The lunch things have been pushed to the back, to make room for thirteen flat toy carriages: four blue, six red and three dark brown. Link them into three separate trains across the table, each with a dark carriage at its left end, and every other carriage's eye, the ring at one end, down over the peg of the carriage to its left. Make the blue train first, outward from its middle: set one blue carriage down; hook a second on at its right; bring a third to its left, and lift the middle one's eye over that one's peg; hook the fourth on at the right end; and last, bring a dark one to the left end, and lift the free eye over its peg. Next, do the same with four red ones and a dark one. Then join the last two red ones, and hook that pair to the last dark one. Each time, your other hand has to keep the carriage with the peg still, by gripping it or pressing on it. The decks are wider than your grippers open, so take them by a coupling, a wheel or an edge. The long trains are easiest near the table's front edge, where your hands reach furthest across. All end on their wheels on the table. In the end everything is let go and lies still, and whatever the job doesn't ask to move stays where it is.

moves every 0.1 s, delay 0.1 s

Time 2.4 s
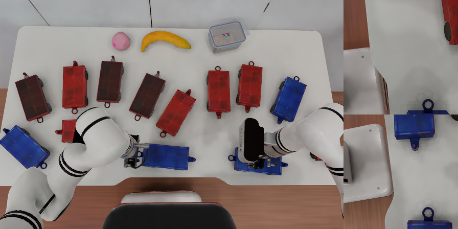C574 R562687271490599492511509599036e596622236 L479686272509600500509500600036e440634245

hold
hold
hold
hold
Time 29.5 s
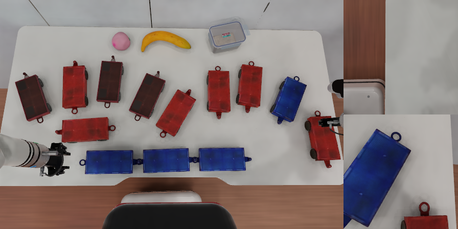C574 R629688298524595519596474506034e614585238 L426689267509600500498500600035e383581243

R500504507 L509499500
R501508513 L518499501
R501517524 L540499501501502499500
R502524531 L554499501501502498500
R501530527 L566498500500503497500
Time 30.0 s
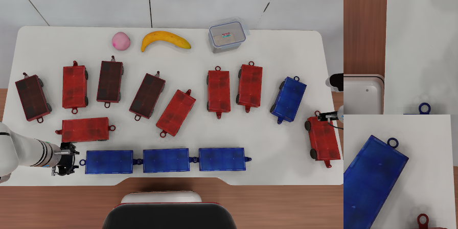C574 R632694307525595519596473506034e611591243 L440689267510600501497499600035e388585250

R500533518 L566498501500502498500
R502531507 L570498500500503498500
R501527504 L569498500500503498500e553530532
R501517501 L569497500500503498500e556527526
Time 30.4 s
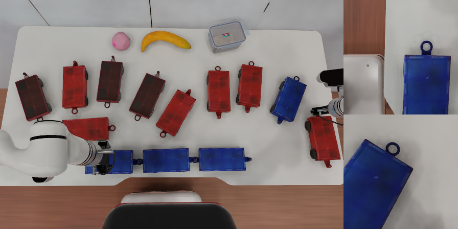C574 R633705311525595519596474506034e604600250 L466688268512599501497500600035e405595264

R499510500 L568498499500502498500
R500504501500500500466 L569498499
R499501501500500500466 L568497498500502498500
R499500501500500500478 L568497497500502497500
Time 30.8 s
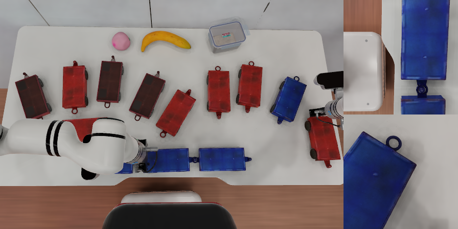C574 R633708311524595519596474506021e602603251 L493687270514599501497499600035e429601272

R500500500500500500480 L567498496
R500500500500500500480 L565498496
R500500500500500500480 L563497495500502498500
L546499495
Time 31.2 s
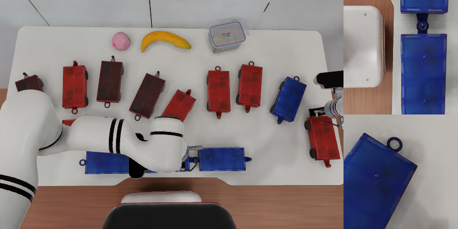C574 R633708311524595519596474506021e602603251 L519686270517599501497499600035e450602273

L530500495
L513501497
L505500497
Le501496501
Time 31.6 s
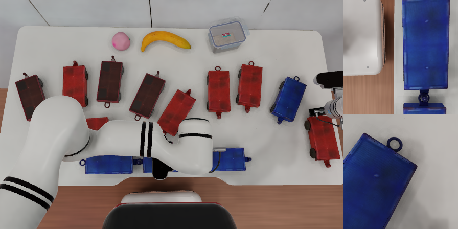C574 R633708311524595519596474506021e602603251 L526685270518598501498499600035e459601271

hold
hold
hold
hold
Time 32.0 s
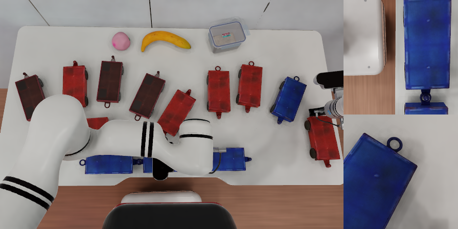C574 R633708311524595519596474506021e603602251 L526685269517598501499499600035e459601271

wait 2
R499495499500498500490 L497507500
R498490499500496500490 L493513500
R492486496499485499490 L490524500
R486486492499475499490 L489532499
R481491488500466500490 L494535498e498510496
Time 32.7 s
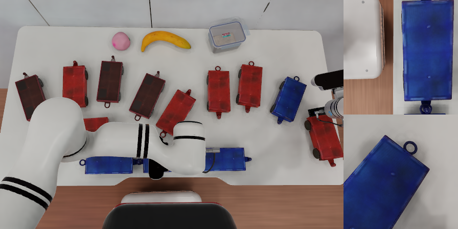C574 R627703311519595523593475527021e607599246 L522694270517599501499499600035e458603270

R480495485500461500490 L501534498498500500500e506507494
R479498481500460500490 L506526498
R479498480501460500490 L506521497
R481499478500461500490 L505514495
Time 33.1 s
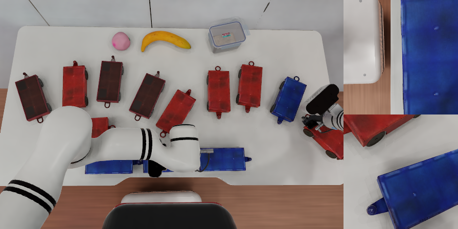C574 R618702304503595531559474576021e613596235 L523706270517599500499500600035e459607268

R482500477500462501490 L503508496
R484502477500464501490e501510482 L502503498500500500465e504493502
R487505476499466501490 L500501500501500500465e503490504
R490512481499477501490 L501499502501500499477
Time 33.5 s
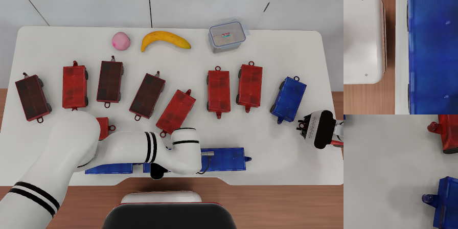C574 R612702296486595527507473596021e614598229 L524708269517599500498500600021e461607267

R494515489499488502490 L501499501500500499480
R497512495500495501490 L501499500500500500480
R497508500 L500500500500500500480
R499503502 Le503492503
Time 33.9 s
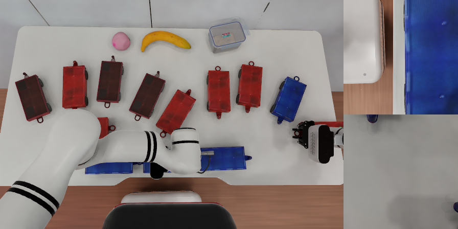C574 R610707293482595525498474596021e613601228 L524708270517599500499500600021e461606268

Le503493503
L501498502
hold
hold
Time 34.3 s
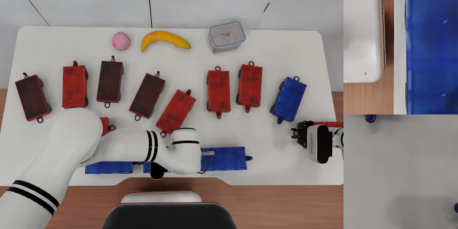C574 R610707293482595525498474597021e612602228 L524707269518598500499500600021e461605268

hold
hold
hold
hold
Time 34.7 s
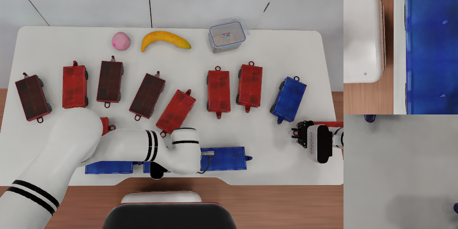C574 R610707293482595525498474596021e612602228 L524707269518598500499500600021e461605268

hold
R500500500500500500516
R500500500500500500516
R500500500500500500513
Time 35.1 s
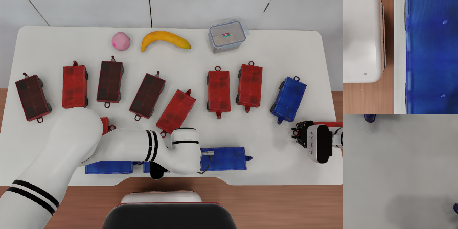C574 R610707293482595526498474596033e612602228 L524707269518598500499500600021e462604268

hold
hold
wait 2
R501493497
R503485495
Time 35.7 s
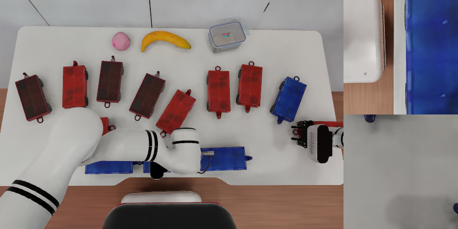C574 R610706293482595526498474596035e613600227 L524707269518598500499500600021e462604268

R506471491
R508461488499501500500
R505467492496511501500
R500478496493520502500
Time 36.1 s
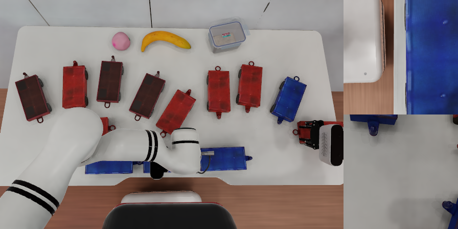C574 R612694290483595525507476597035e616592225 L524707269518598500499500600021e462604268

R491486502490530502500
R487489506488540503500
R484489510489542502500
R485490509489543501500
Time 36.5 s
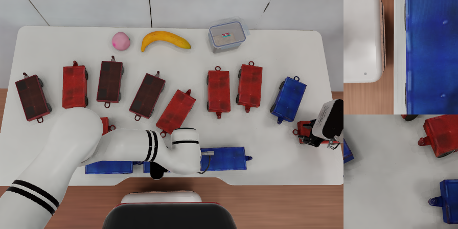C574 R607689291490598516560493579035e616586231 L524707269518598500499500600021e462604268

R484492509490544500500e493501525
R483494509491544499500e491506526
R481497507492544498500
R481497508492545497500
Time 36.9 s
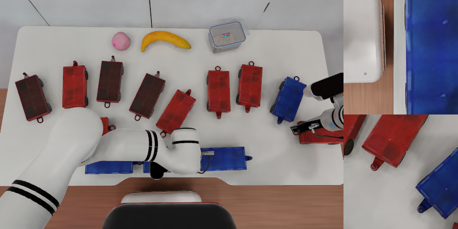C574 R602687294499600507598499522035e613585241 L524707269518598500499500600021e462604268

R481498508494543496500
R482499508495542495500
R487500505496530496500
R491500504498519497500e489510513
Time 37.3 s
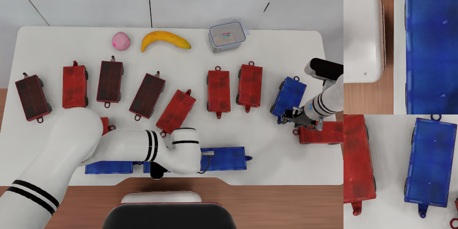C574 R595686297506600498593493464035e607587251 L524707269518598500499500600021e462604268

R496501501499509498500e495508505
R498502499
hold
hold
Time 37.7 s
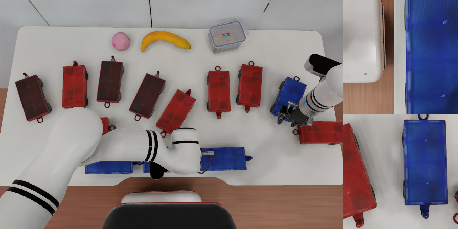C574 R594686298508600497590492457035e605590254 L524707269518598500499500600021e462604268

hold
R502507502
R504513505
R506524509
R507532511
R505535506
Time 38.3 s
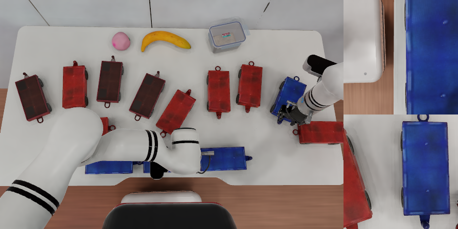C574 R598695301508600496590491457035e602594256 L524707269518598500499500600021e462604268

R501534502
R500529500
R500524498
R499515499
